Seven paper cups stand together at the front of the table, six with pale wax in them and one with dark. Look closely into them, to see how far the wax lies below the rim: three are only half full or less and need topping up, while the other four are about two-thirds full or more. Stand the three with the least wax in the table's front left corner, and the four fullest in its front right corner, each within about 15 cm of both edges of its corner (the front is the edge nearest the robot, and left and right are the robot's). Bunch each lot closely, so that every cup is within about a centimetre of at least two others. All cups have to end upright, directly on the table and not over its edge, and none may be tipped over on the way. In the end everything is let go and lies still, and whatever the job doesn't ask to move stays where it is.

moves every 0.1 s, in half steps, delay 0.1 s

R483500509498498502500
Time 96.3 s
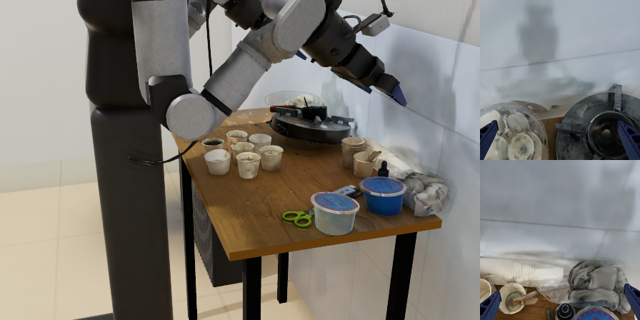C522 R576573509573559535543500410104e478568470 L544573614581558510512501401104e438569596

R467500519496496504500
R439500537495494508500e500496478
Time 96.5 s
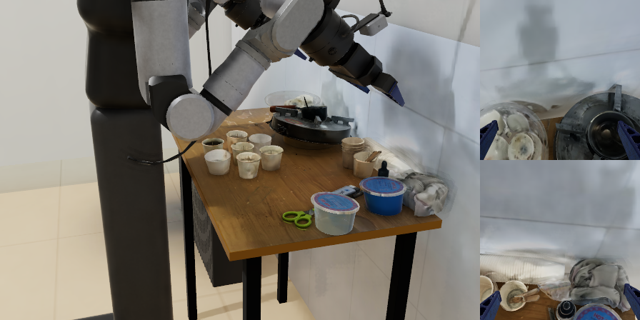C522 R574573510572560535543499410104e478568470 L544573614581558510512501401104e438569596

R419500547491490511500e510494471
R400500558485484515500
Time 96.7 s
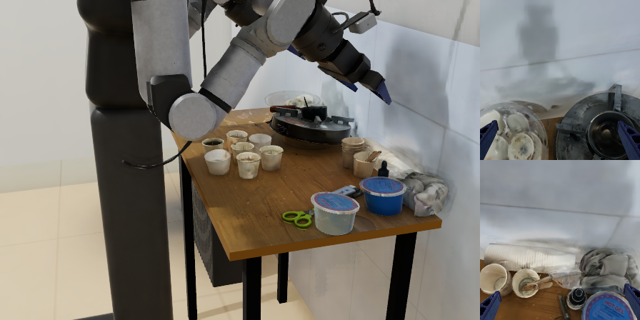C522 R567573513569563535545499411104e479568469 L544573614581558510512501401104e438569596

R393498565484482521500
R389492569482478524500e705380377
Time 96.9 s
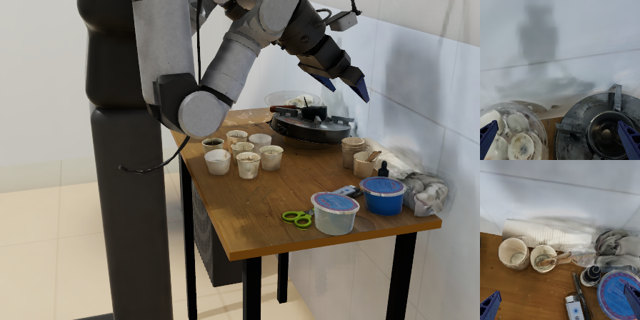C522 R557574519562570534549498413104e483567466 L544573614581558510512501401104e438569596

R439494537487484509500
R424504530479484516500e691334435
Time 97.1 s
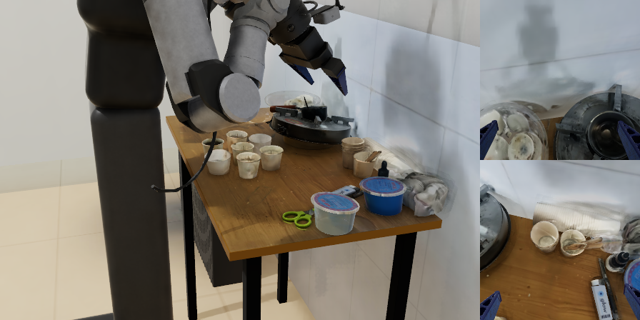C522 R548573526556575536555500416104e498559459 L544573614581558510512501401104e438569596

R400502548476478522500e682324516
R392494559474474522500e645346585
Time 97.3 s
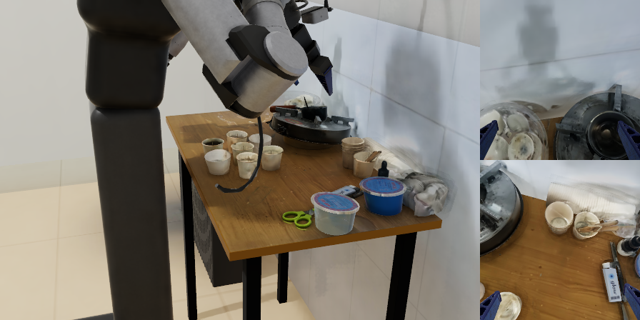C522 R539574530547581534559500419104e515544454 L544573614581558510512501401104e438569596

R398494558476474520500
R395496565480478522500
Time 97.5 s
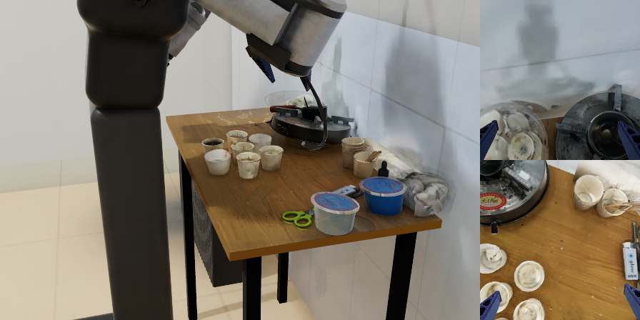C522 R527574536537588530566498425104e528530464 L544573614581558510512501401104e438569596

R398498560483482519500e526446626
R406496558485484515500e509456616
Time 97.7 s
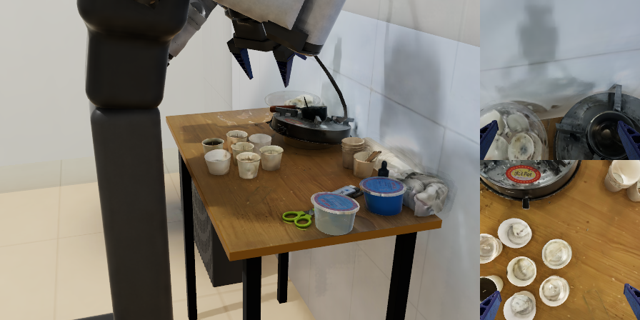C522 R515574542527593526572499430104e532525477 L544573614581558510512501401104e438569596

R423498546489488511500
R437500539493492509500
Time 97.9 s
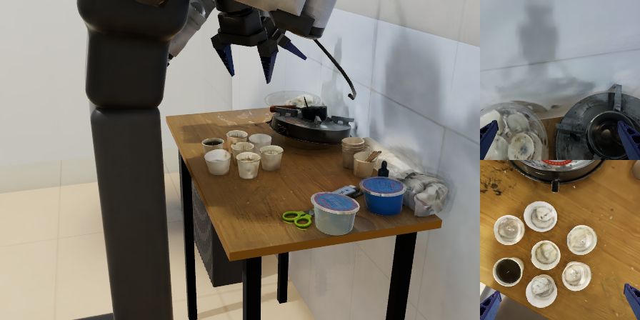C522 R506573548520595523575500434104e533521488 L544573614581558510512501401104e438569596

R456500524494494504500e496468548
R471500516496496502500e503456532
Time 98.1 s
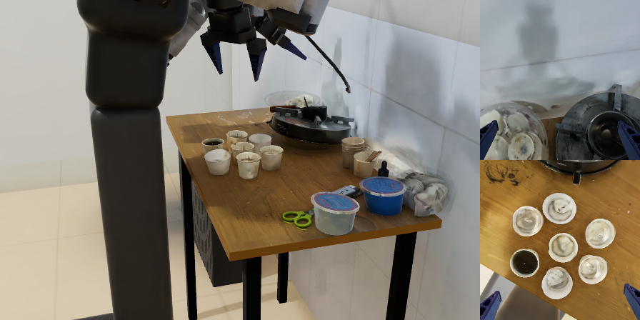C522 R500573551517596521577501436104e532520495 L544573614581558510512501401104e438569596

R491500509
hold
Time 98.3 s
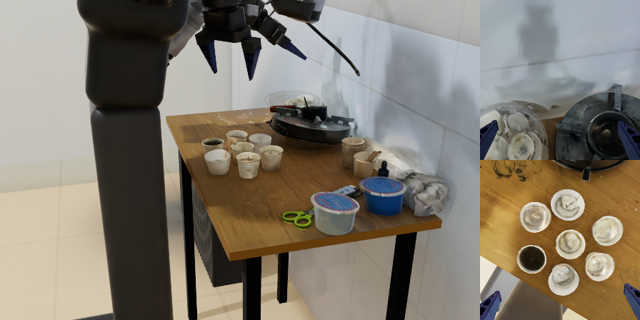C522 R498573553516596521578500437104e532516497 L544573614581558510512501401104e438569596

hold
hold
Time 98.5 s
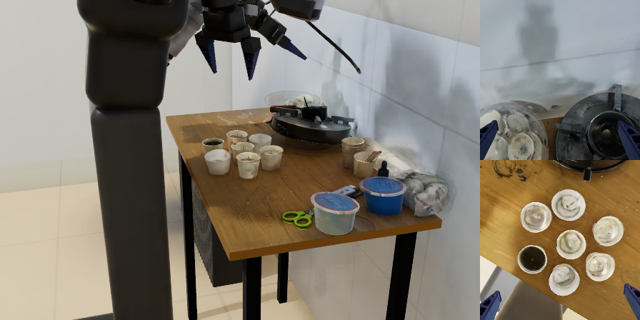C522 R498573553516596520578500437104e532516498 L544573614581558510512501401104e438569596

R519504492500504500500
R539508485500508500500
R564538475502518498494e519488434
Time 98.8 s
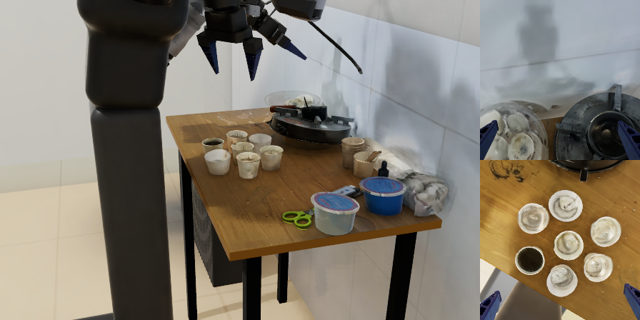C522 R499573552517597520577500437104e532516497 L544573614581558510512501401104e438569596

R578566472506526496494e516494422
R574596466503532492488
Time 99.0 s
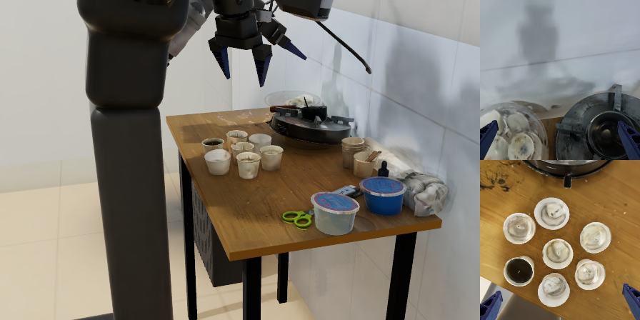C522 R507578550519596521572501430100e534515489 L544573614581558510512501401104e438569596

R556614471504534494488
R534608477502528498488
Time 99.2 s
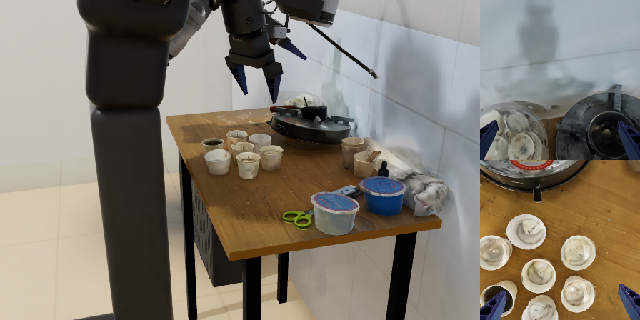C522 R515588548525595521563500422092e534518483 L544573614581558510512501401104e438569596

R524592480500522498488
R515564487500512498489
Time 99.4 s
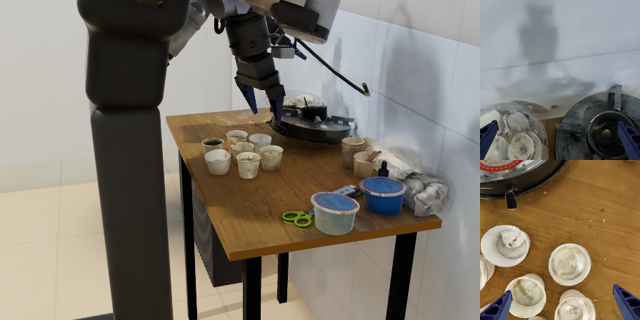C522 R519598546528594519555500417083e533524480 L544573614581558510512501401104e438569596

R507544491500506500493
R504520496
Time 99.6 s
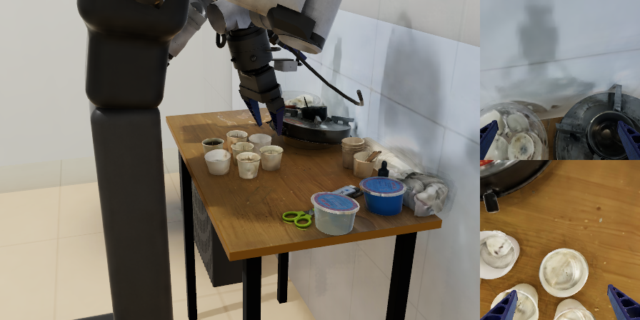C522 R520603545529594518553500415077e532526479 L544573614581558510512501401104e438569596

R502508496
R500500500
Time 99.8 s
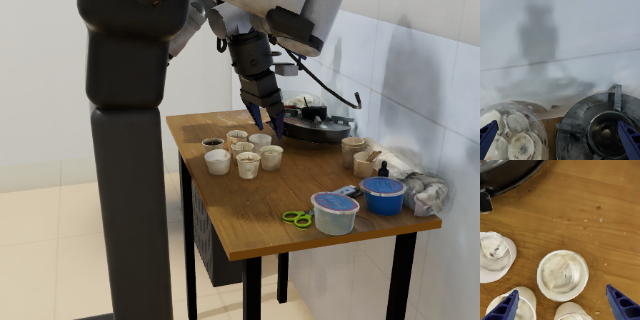C522 R520606544529594518552500414074e532528478 L544573614581558510512501401104e438569596

hold
R504514502
R508528503
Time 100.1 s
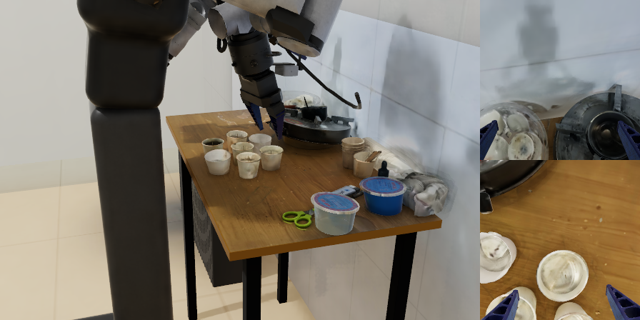C522 R520606545529594518552500414074e531528478 L544573614581558510512501401104e438569596

R508544501 Le487492537
R506550502 Le484488549
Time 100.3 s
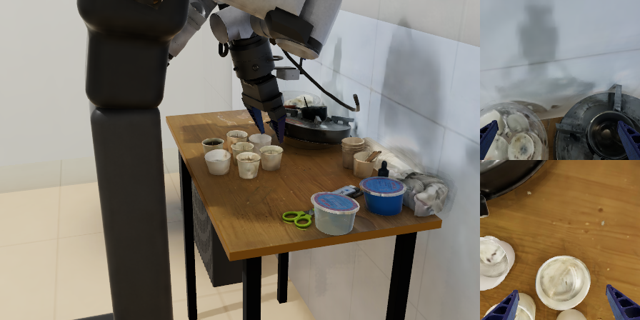C522 R521609545530594518551500414074e531529478 L544573614581557511512501401104e438569597

R502548500
R500542498 L500502496
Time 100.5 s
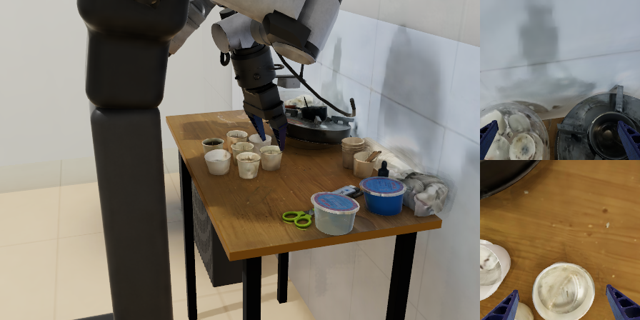C522 R522614546530594518551500414074e530531478 L544573615581557511513501401104e437568601

R500530498500500500494 Le490490529
R500520498500500500494 Le489488537
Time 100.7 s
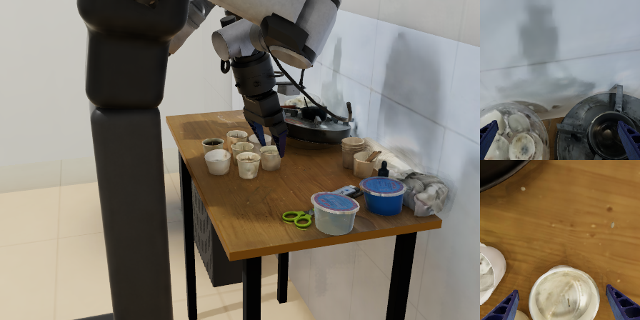C522 R522618545530594518551500414073e529533478 L544573614581557511513501401104e436568603

R498510498500500500488
R498504498500500500488e494510496
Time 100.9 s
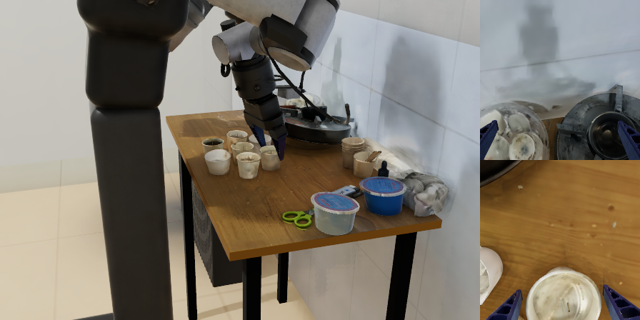C522 R522620545530594518551500414067e529534478 L544573614581557511512501401104e435567606

R498500500500500500488
R500498502500500500488 Le495494516
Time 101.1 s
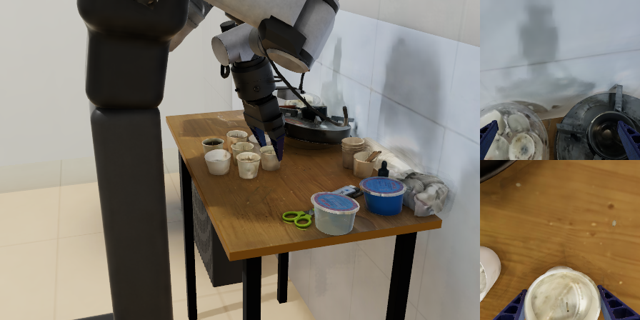C522 R522620545530594518551500414057e528534478 L544573614581557511512501401104e435566607

R500478500500498500488 Le495492518
R500458500500500500490
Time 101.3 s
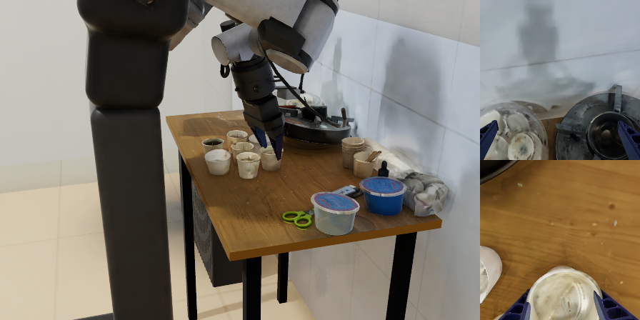C522 R522619545529594518551500414052e528534478 L544573614581557511512501401104e435566608

R504432500500500500494
R504420496500498500494
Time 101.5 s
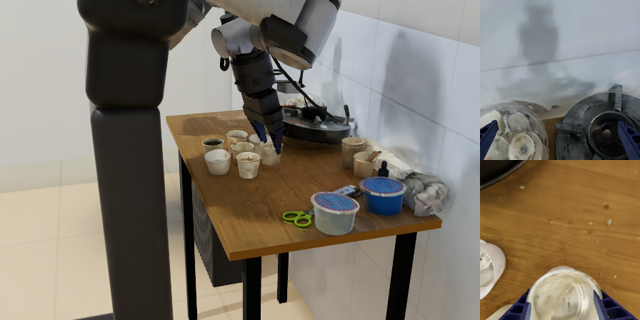C522 R521614545529594517551500414051e529532477 L544573614581557511512501401104e434566609

R511432463502484498494e514466443 L497500484500500506500
R517454430502470500504e506462397 L491502467499502510500
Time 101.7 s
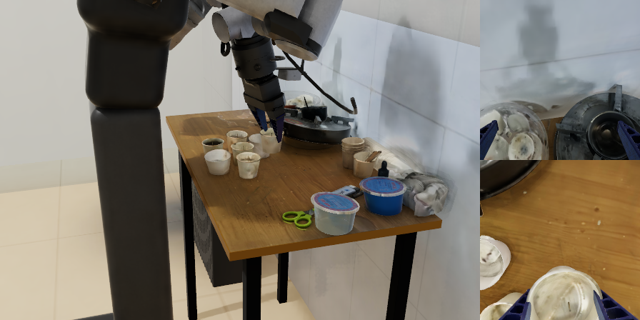C522 R522607543529594518554500416051e531528474 L544574614580558510512501401104e435566609

R512482397500454502500 L485502443498504520494
R509494387502442500500 L478512428499502532494
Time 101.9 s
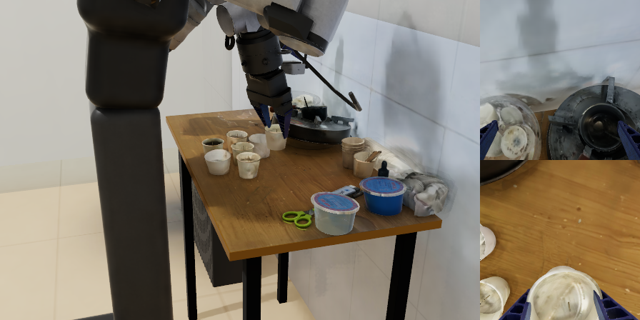C522 R524603535526594522565500424051e531523463 L542575609577563509511501401103e439566608

R496504380500440500500 L473518414499504542488e605480512
R489504389500440500500 L462528407496506548489e617412609
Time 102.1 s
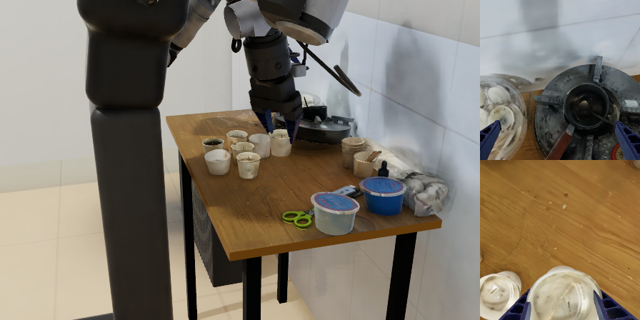C522 R525602526522594527577500436051e529518450 L540576604570570509511501401099e444566608

R479506389498442502500 L453540413498508552488
R473506386498442502500e420426406 L438554427503508558489e618362601
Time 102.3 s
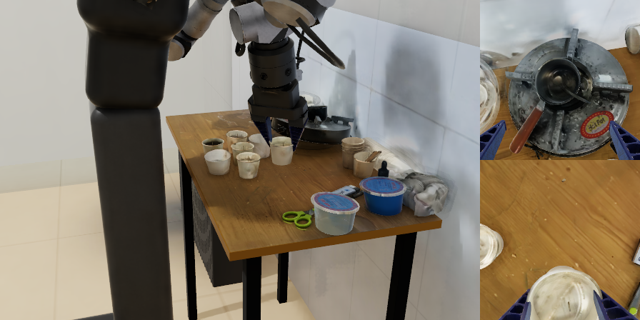C522 R524603512514594532592500461051e522507434 L535580590555584503508498400088e458556618

R462504381500442502500e411426419 L437564435504508556490e598412526
R454504375500442500500 L445566436502506550495
